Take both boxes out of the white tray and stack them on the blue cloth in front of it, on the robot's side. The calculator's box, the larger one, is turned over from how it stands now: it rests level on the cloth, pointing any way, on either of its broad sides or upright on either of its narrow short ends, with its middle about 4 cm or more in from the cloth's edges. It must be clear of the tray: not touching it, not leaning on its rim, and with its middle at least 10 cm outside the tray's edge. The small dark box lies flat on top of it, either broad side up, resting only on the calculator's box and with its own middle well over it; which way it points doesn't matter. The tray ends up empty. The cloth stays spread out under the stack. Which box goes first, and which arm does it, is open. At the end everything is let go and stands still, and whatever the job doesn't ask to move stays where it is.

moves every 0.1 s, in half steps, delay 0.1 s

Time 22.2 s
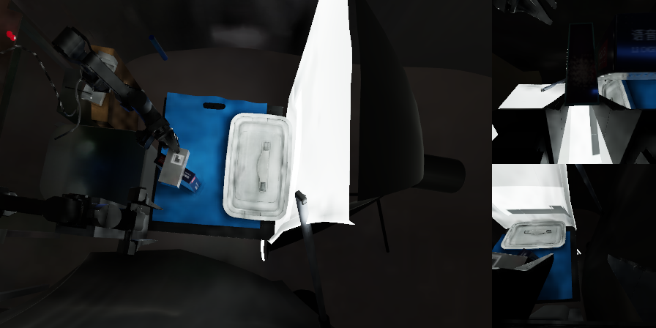C577 R436783268576565491488499401087 L446800325562497422501600497028

L500504500
hold
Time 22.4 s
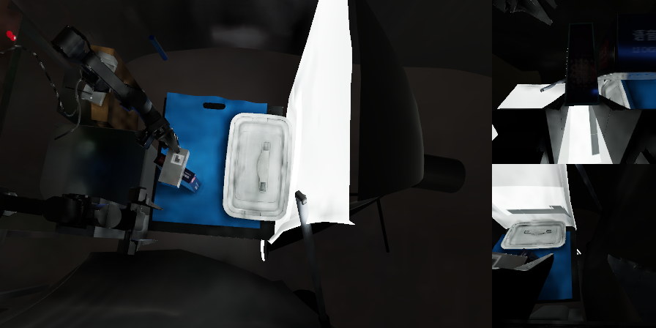C577 R436783268576565491488499401087 L446800325562497422501600497028

L500506500
L500506500500500500540
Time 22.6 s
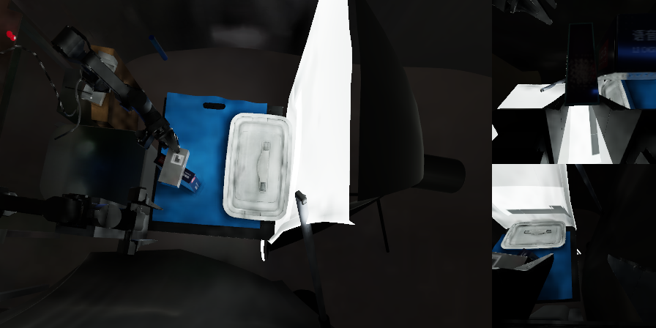C577 R436783268576565491488499401087 L445800325562497422501600497028

L500504500500500500540
L500502500500500500528
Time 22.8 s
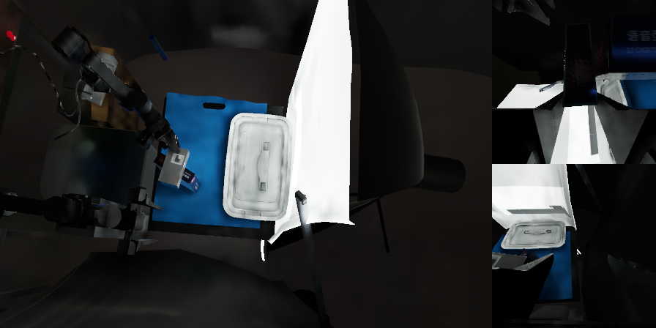C577 R436783268576565491488499401087 L445802325562498422501600498066

L501496501499500499507
hold
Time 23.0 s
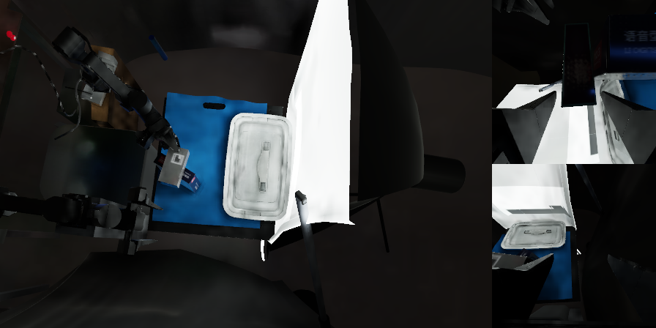C577 R436783268576565491488499401087 L445802325562498422501600498069

hold
hold
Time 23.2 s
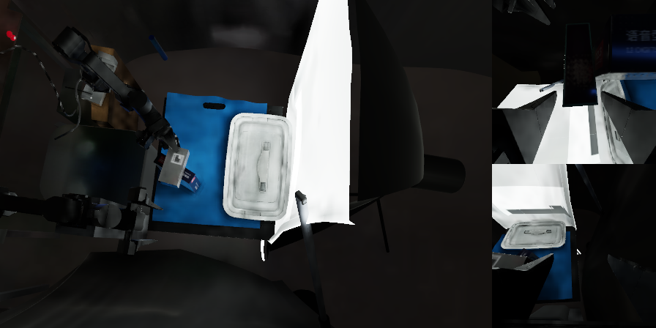C577 R436783268576565491488499401087 L445801325562497422501600497069

hold
L491498514
L482496528
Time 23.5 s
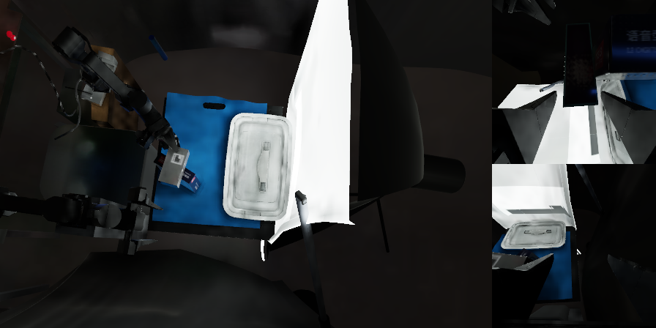C577 R436783268576565491488499401087 L445801326562497422501600497069

L476498556500496500500
L473496573500492500500
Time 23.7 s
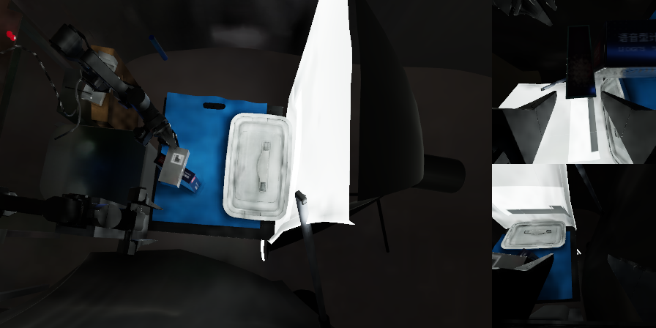C577 R436783268576565491488499401087 L442800333564497423502600497069

L484494584500488500500
L495492585501484501500
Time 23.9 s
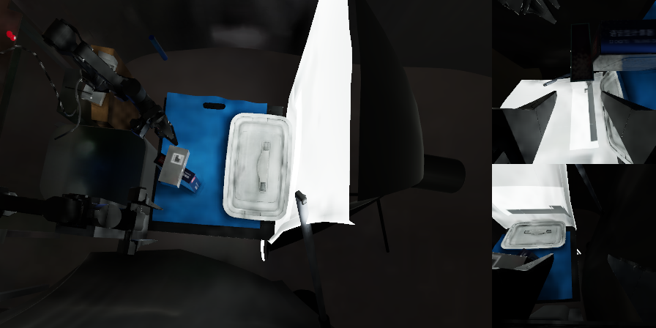C577 R436783268576565491488499401087 L441800339566497425502600497069

L504490571500484500500
L509492555500486500500
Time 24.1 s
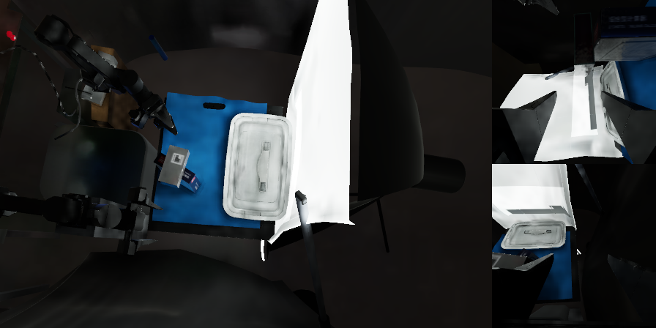C577 R436783268576565491488499401087 L441799347570497429502600498069

L506496530500492500500
L501500510
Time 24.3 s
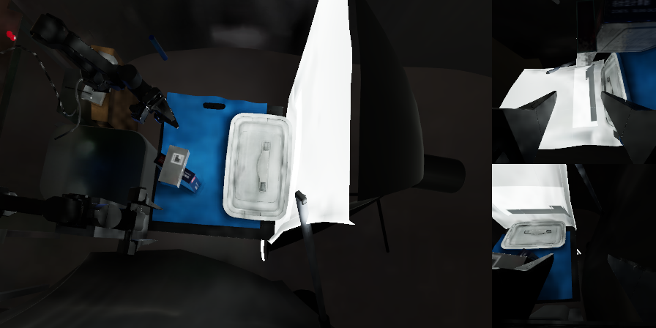C577 R436783268576565491488499401087 L442798351573497432502600497069

hold
hold
